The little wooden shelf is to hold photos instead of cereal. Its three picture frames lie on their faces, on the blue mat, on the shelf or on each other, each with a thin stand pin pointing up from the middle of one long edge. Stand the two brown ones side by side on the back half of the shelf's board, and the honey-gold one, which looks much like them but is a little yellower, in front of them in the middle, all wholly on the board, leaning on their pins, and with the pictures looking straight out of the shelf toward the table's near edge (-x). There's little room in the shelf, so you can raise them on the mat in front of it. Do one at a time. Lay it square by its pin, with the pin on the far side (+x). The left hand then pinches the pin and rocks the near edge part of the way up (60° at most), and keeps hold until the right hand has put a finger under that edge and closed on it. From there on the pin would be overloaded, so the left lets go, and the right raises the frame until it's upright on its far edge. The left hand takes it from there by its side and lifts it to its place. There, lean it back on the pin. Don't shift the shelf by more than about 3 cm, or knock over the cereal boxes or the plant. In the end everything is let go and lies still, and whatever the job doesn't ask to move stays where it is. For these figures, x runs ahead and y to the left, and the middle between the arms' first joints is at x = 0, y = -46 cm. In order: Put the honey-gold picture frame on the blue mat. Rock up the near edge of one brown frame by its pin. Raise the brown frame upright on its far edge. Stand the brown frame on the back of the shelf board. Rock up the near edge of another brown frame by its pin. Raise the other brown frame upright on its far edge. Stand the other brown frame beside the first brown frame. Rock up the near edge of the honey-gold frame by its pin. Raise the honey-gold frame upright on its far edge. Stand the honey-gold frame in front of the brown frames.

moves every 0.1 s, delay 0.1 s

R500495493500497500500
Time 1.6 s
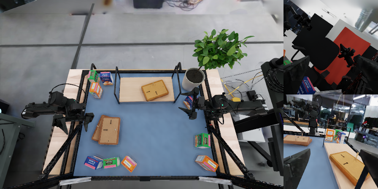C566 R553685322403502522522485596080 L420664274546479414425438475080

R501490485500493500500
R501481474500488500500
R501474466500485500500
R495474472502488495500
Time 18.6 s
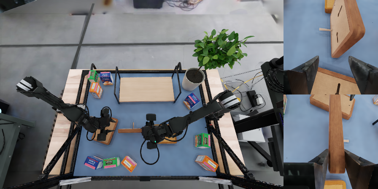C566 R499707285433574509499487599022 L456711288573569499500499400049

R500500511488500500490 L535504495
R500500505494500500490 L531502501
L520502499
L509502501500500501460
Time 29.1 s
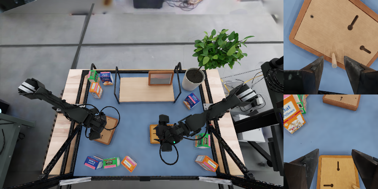C566 R516699276433574501500499600052 L425719292504600498522497403033

L500500500501500501482
L499500499500500501482
L499500500500500500474
L500500500500500499483
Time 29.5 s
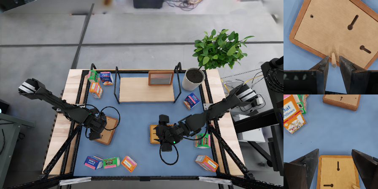C566 R516699276433574501500499600052 L425719292504600499522498403007

L500500500500500500494
L500500500500500500493
L501500499500500500493
L502492500500501500493
L502484500500503500493
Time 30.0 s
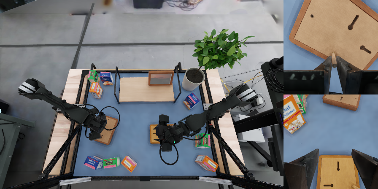C566 R516699276433574501500499600052 L426718292504600499522498403007

L517484499500512500493
L531489498500522500493
L550494497500534499493
L560498497500543499493
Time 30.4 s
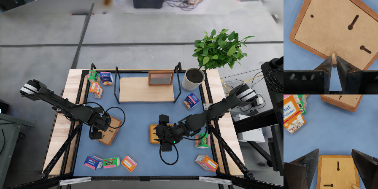C566 R516699276433574501500499600052 L436713292503600499495499400007

R495502498507500499500 L565499496500547499493
R490503497515501500500 L566499496501548499493
R482507495529501500500 L561498496501543499493
R475509493538501500500 L556498496500539499493
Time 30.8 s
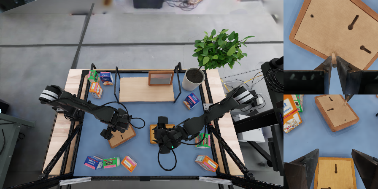C566 R512701275433572516500479598052 L463714291502600497435499424007

R475507494538501500500 L543504498500530500493
R479507495533501500500 L532508498500523500493
R486505497523501500500 L516512499500512500493
R491503497515500500500 L506514499500504500493
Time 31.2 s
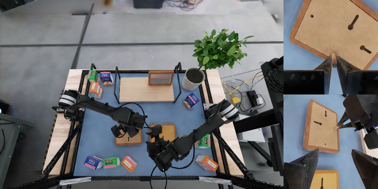C566 R504703273432557546499437577052 L476717291500600497414499450007

R496502499507500500500 L500508500
R498500499 L499503500
hold
hold
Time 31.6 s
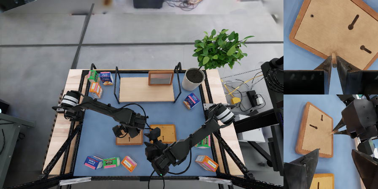C566 R502704273432554549500432574052 L477719291500600497414499449007

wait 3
L500499502493501500493
L501499505486501500493
L500499509477500500493
L500499511471500500493
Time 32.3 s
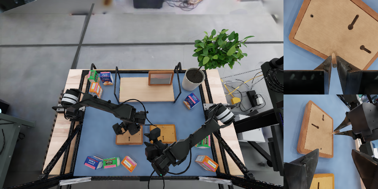C566 R502704273432554549500432574052 L477719293500598480414490450007

L500499512469500500493
L501500512469501500493
R494505504 L500502511470501500493
R488510508 L499501510471501500493
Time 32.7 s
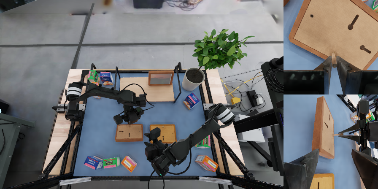C566 R502704273432554549500433574052 L477720298501580440414470459007

R480515513500500500496 L499502507479501500493
R477519516 L500502505486500500493
R481515514501500500494 L500501502493500500493
R488510509
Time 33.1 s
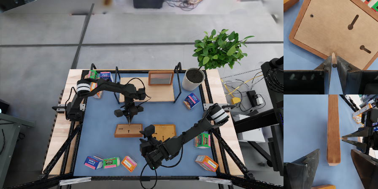C566 R494711279432554550500432574048 L476721301501564423414462467007

R495505503500500500460
R498501501500500500460
R499500500500500500466
R499500500500500500479
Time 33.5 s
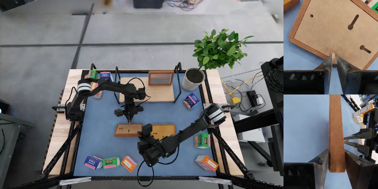C566 R493712280433554550500432573022 L477721301501564423414462467007

R499499499500500500479
R500499499500500500479
hold
hold
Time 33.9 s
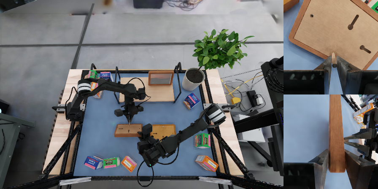C566 R493712280433554550500432573022 L476721301500564423414462467007

hold
hold
L500500500500500501525
L501499500500500500525
L500500500500500500520
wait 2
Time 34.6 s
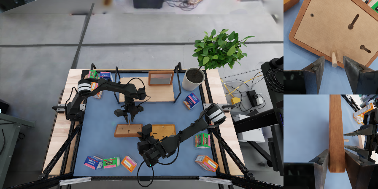C566 R493712279433554550500432573022 L476721301500564423414461467031

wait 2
L500495507
L500490513
R499497505494500500490 L498476520504493503500
R499495510487499500490 L495465523507486506500
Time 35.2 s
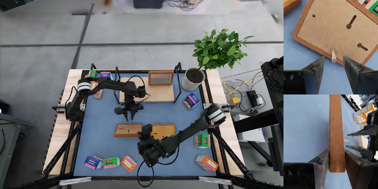C566 R493712280433556549499434575022 L476716305501565424415461465031

R499491517480499500490 L490458518513475511505
R500491520476499500490 L485456511518469514505
R500492523474500500490 L482463500522466515508
R500493523473499500490 L480472494524465514505
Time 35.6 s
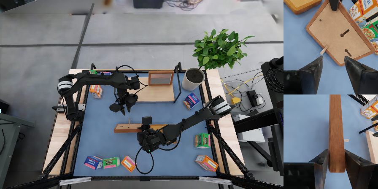C566 R492708287433568529499461592022 L470698309514583445445461426037

R500495523474499500490 L477484485525466512509
R499497523475499500490 L477491480526468510507
R500499517482499500490 L479500478523473509508
R500499511487499500490 L482505479521477507505
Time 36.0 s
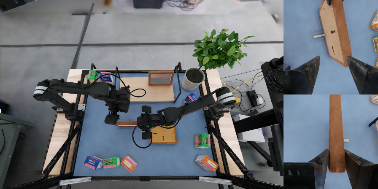C566 R492707295433574504499494600022 L462693301516598486487488402047

R500500505494500500490 L491520486513486505500
R500499502 L498530493508492502500
L503535498503497501500
L505533498
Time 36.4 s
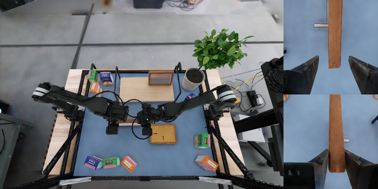C566 R492707296433575501500499600022 L460703296513599501501501400049

L504525500500500500496
L503517500
L501508500499501500460
L501503500500500500460
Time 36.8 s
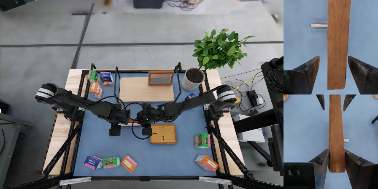C566 R492707296433575501500499600022 L461710297513599501501501400034

L500500499500500500466
L500500499500500500479
L500501500500500500478
L500501500500500500478
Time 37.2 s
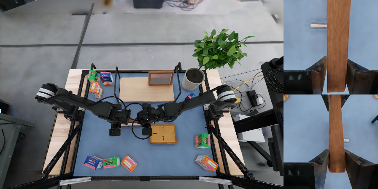C566 R493707296433575501500499600022 L461710296513599501501501400022

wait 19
R500500500500500500525
R499501500500500500525
R500500500500500500520
hold
hold
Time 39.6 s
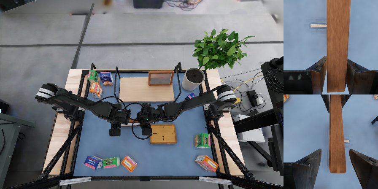C566 R492707296433574501500499600044 L461710296513599501501501400022

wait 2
R509498500 L499491500
R518498500 L499481499
R539496500 L501463499
R554493500 L501450498
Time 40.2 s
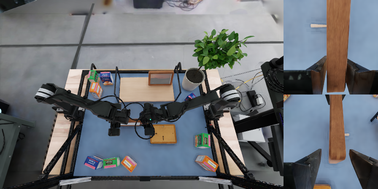C566 R500705296433574501499499600044 L461704296512599501501501400022

R566494499 L504452511500500500490
R569495499 L506461523500500502490
R568496499500500499507 L510473544500500503490
R565495499500500499507 L512481556500500504490
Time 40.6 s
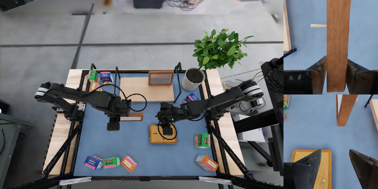C566 R526702296433574501499499600047 L463688305509600501501501400022

R555496499500500499506 L512490565
R546498500 L511496566
R531498500 L510503567
R520498500 L508508566501501497490
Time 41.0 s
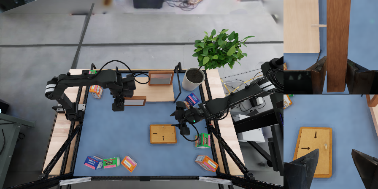C566 R545700296433574501499498600052 L467687332506600500502500400022

R509499500 L507511566501500496490
R504501500 L507513565500500496490
L506511559500500496490
L505510552501500496490
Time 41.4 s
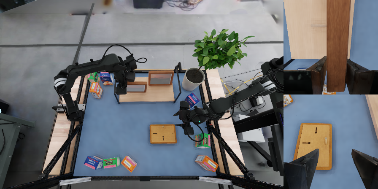C566 R547699296433574501499498600052 L468693358510600500502500400022

L505511536
L504514525
L503511515496500499490
L501506509492500499490
